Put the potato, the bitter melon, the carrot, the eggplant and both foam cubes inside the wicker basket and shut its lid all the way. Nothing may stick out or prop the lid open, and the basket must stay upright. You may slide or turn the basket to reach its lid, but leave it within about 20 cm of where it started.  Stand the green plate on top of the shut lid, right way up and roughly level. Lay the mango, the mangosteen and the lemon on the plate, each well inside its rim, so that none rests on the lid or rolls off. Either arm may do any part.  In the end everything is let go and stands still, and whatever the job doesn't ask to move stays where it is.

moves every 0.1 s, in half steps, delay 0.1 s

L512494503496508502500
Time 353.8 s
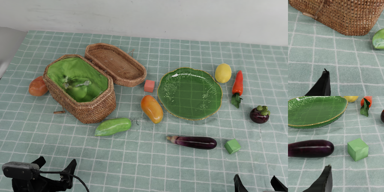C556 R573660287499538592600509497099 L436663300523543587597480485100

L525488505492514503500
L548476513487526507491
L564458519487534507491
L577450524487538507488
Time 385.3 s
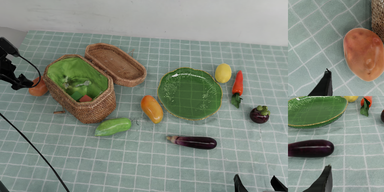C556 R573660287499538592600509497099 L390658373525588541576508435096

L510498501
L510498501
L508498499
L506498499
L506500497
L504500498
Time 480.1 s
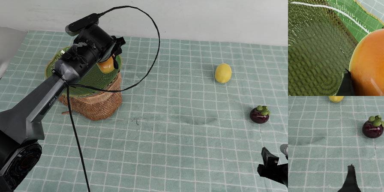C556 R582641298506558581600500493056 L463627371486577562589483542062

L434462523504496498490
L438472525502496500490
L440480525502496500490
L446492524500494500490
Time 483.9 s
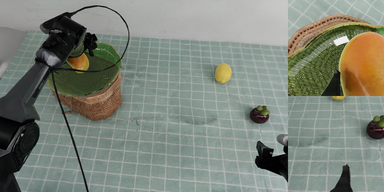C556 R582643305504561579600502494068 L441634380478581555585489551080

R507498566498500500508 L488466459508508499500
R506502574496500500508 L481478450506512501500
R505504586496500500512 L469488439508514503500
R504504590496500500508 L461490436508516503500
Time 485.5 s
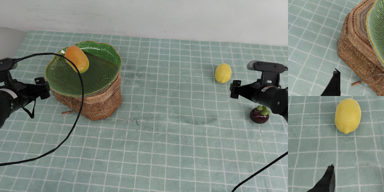C556 R581651359501571570599507491094 L418630337493566575597488521080

R489524582 L469542435505508512500
R488524578 L471542439505506512500
R492518555 L481534458505504508500
R491516545 L486530463503502506500
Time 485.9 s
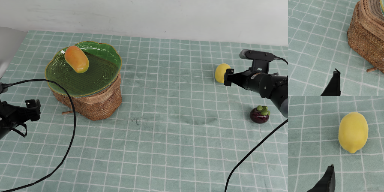C556 R580655372502572570599507489094 L414635326492562578598493516080

R490514541498500498500 L486528467503500506500
R493512543 L486530465503500506500
R492512537 L489528471
R495510525 L492524481500500502500
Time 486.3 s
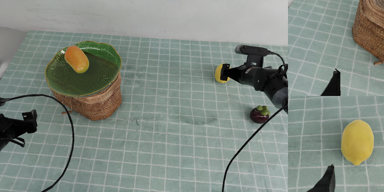C556 R579657377502572569599507489094 L412637322490559580599496515080

R494508521 L496522482
R494506519 L498524482496500500500
R492506521498500498500 L500526480
R492506521 L498528480496500500500
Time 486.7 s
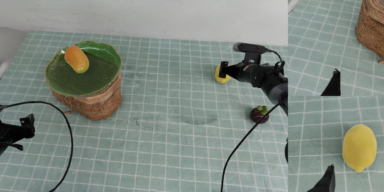C556 R579658380503572569599507489094 L411638319488557581599499515080

R494508519 L500528482
R494508519 L500528484498502498500
R495506513 L501524488
R495504509 L503520492
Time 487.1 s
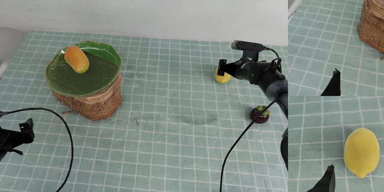C556 R579659383503573568599507488094 L410639317487555582599502515080

R494502505 L506516495495500494500
R496502502 L506516495495500494500
R496502502 L504518496495498494500
R496502502 L504518496494500497500
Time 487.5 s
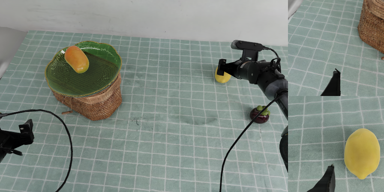C556 R579659383503573568599507488094 L410639317487555582599501515080

R496502502 L502514496496500496500
L502510498
L502508498
hold
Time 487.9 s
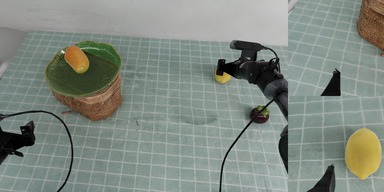C556 R578659384503573568599506489094 L411641316488557581599500514080

hold
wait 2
R499516512502504500500
R499532524502506500500
R500548536502510502500
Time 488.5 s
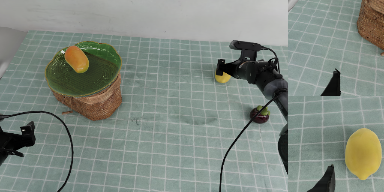C556 R578661385504574568599506487094 L411641316488557581599500514080

R501554544504510502500
R501554546506512501500
R501548544506510499500
R500532534506508499500
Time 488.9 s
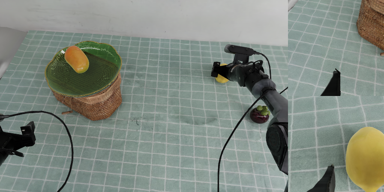C556 R578671390508574567598506481094 L411641316489557581599500514080

R501524528506506499500
R501520526506504501500
R501518524506504501500
R500516520504504502500
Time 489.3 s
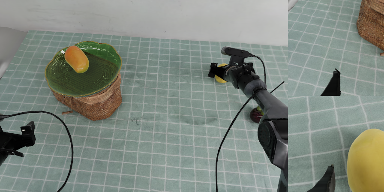C556 R579677394512573567597506477094 L411641316489557581599500514080

R498510516
R498506514
R499508512
R499510512504502500500
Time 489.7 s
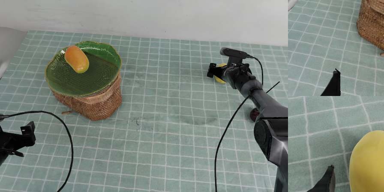C556 R579680396513573567597506475094 L411641316489557581599500514080

R500510514
R499504512
R497498508504500502460
R497494506504498502460
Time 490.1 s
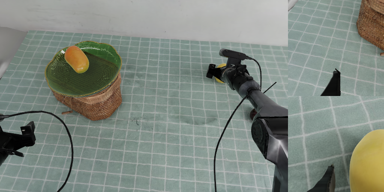C556 R579682397514573567596506474080 L411641316489557581599499514080

R497494506504498500460
R497494506504498500460
R497494506504498502460
R496494504504498502460
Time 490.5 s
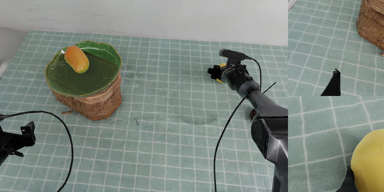C556 R579682398514572568596506474058 L411641316489557581599500514080

R498494502502500500460
hold
hold
hold
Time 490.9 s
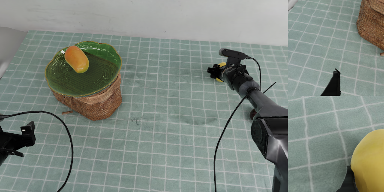C556 R579681398513572569596506475058 L411641316489557581599500514080

hold
R501476494
R499450488
R482414478500496500490
R463384470502492502490
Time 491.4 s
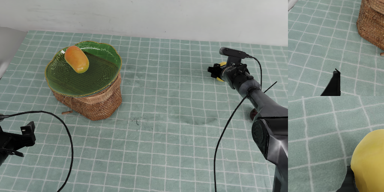C556 R579676397514572568596506474058 L411641316489557581599500514080

R442392468502488504490
R432412467502486504490
R430436469500484504490
R430450469500484502490
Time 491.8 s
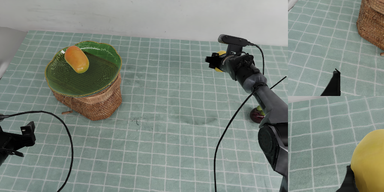C556 R570660394508569571598508481058 L411641316489557581599500514080

R431456471500484502490
R431456471500484502490
R427458474500482504490
R427458474502482504490
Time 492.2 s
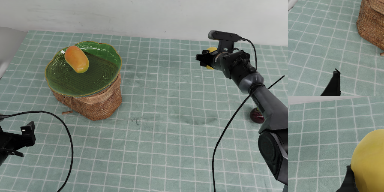C556 R557652390500568573599510491058 L411641316489557581599499514080

R425460474502482504490
R425460474502482504490
R425462472502482504490
R425460472502482504490
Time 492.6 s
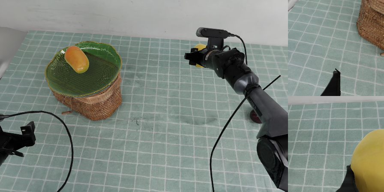C556 R546646387492567574599512500058 L411641316489557581599499514080

R423458474504482504490
R421456474504482504490
R421454476506482503490
R421452476507482505490
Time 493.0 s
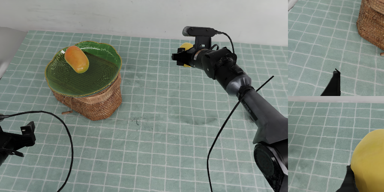C556 R531641383483565574598513511058 L411641316489557581599499514080

R423454474507482505490
R423454474507482505490
R423456474507482505490
R421456474506482503490
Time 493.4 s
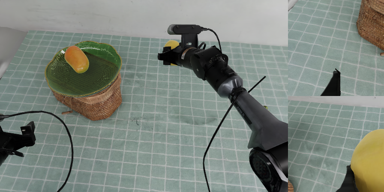C556 R520636380475563574597515520058 L411641316489557581599499514080

R421456472506480503490
R421458472505480506490
R421464472505480506490
R421470474504480504490
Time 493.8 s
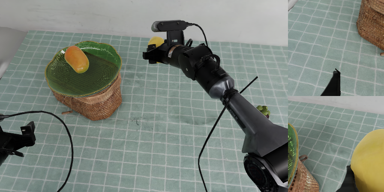C556 R505627376464558573593517532058 L411641316489557581599499514080

R419478475504480504490
R419484475502480504490
R419484473502482504490
R419484473504482504490
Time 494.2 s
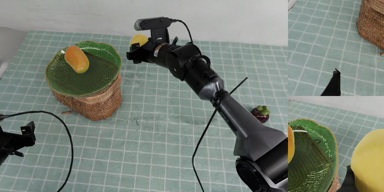C556 R492623372455555571589518542058 L411641316489557581599499514080

R416486471504480504490
R417488473504480502490
R416494471504480502490
R416498471504480502490
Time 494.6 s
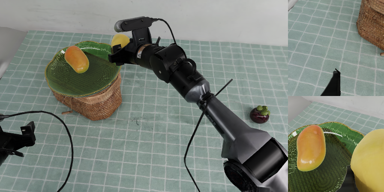C556 R478619368447551568584517552058 L411641316489557581599499514080

R416504471504480504490
R414506471504480504490
R414514471504480502490
R417518473504480502490
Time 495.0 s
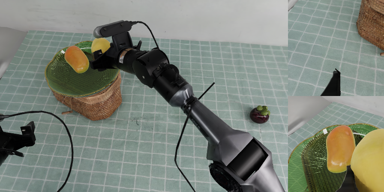C556 R464620363439548564577517561058 L411641316489557581599499514080

R421532474502482500490
R429542477500484500490
R452536483498490498490
R465538490498492498490
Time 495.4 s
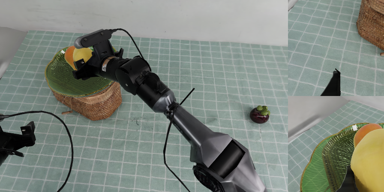C556 R453625360434548558572516567058 L411641316489557581599499514080

R473536495498496498490
R475536497498496498490
R477530496
R482526498498498500490
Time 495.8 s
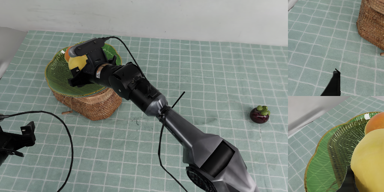C556 R449632359434550556571516569058 L411641316489557581599499514080

R486518500
R490514503498498500490
R490514503
R492516503
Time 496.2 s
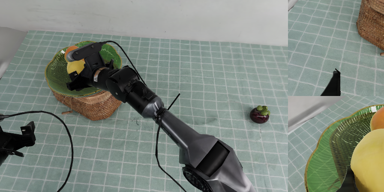C556 R448634359434551556571516569058 L411641316489557581599499514080

R494520501
R496518500
R496514500
R496508498
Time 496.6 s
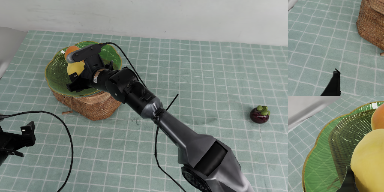C556 R447637359435552555571516569058 L411641316489557581599499514080

R496502498
R496502498
R496500498500500500522
R496500498500500500522
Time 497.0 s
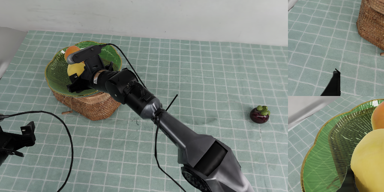C556 R447637359434551555571516569061 L411641316489557581599499514080

R498500500498500500518
hold
R502506500
R502506500
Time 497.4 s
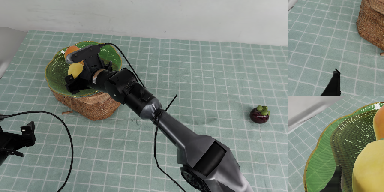C556 R446636359434551555570516569079 L411641316489557581599499514080

R502504500
hold
hold
hold
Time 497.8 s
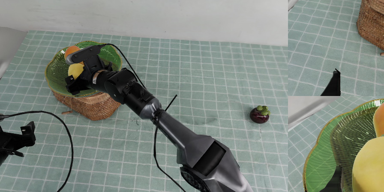C556 R447637359434552555570516569079 L411641316489557581599499514080

hold
R511480493
R525460485
R542440477
R555420472502500500500
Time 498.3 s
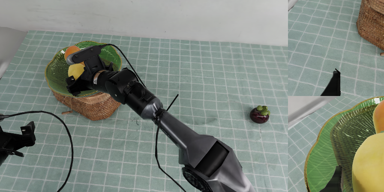C556 R448636357435553554570517569079 L411641316489557581599499514080

R570426476502500498500
R581442483500500496500
R587466489497500492500
R591482490497500490500
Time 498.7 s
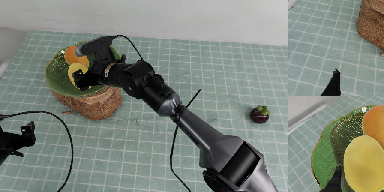C556 R460624353435554553571517569079 L411641316489557581599499514080

R593492490497498490500
R594498492497498490500
R592500492499498490507
R592504494499500490507
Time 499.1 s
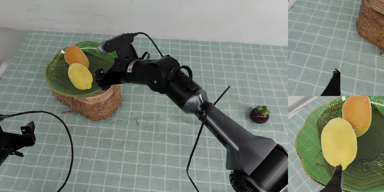C556 R475624352438559551571516568082 L411641316489557581599499514080

R592508494499500490507
R592508494497498492500
R590510492497498492505
R590510492497498492500
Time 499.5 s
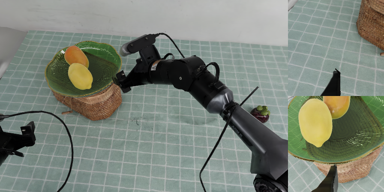C556 R487626351440563550572514568090 L411641316489557581599499514080

R589512490499500492500
R589514490499500490500
R589516490499498490500
R590516492497498492500
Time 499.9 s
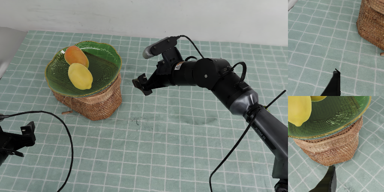C556 R503629350444566549573512567092 L411641316489557581599499514080

R589518490497498492500
R587518491497498492500
R587520489499498492500
R587520489499498492500
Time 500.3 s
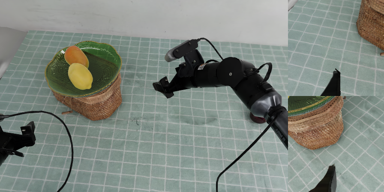C556 R518632350446570547573511567092 L411641316489557581599499514080

R587520487499498492500
R585520487497498492500
R585520487497498492500
R585522487497498492500
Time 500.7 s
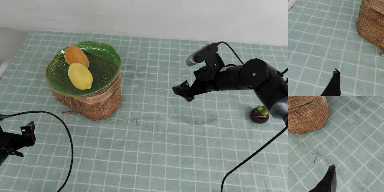C556 R530635349449572547574509567092 L411641316489557581599499514080

R585522485497498492500
R585522485497498492500
R583522485497498492500
R583522485499498492500
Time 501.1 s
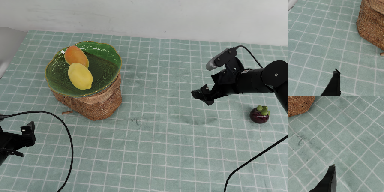C556 R544639349452575546574507566092 L411641316489557581599499514080

R581524483499498494500
R583524483497498494500
R581524483497498494500
R581524483497498494500
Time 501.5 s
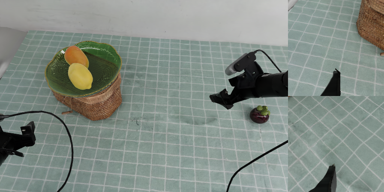C556 R560642347456577546575504566092 L411641316489557581599499514080

R581530483495498494500
R581536483493498495500
R579538483493498495500
R579536483495498494500
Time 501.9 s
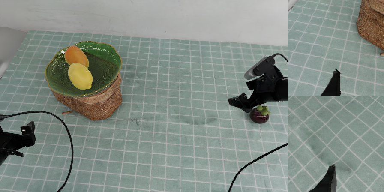C556 R574646346459579546576502565092 L411641316489557581599499514080

R581534485495498494500
R583532485495498494500
R581532485495498494500
R579530485497496494500
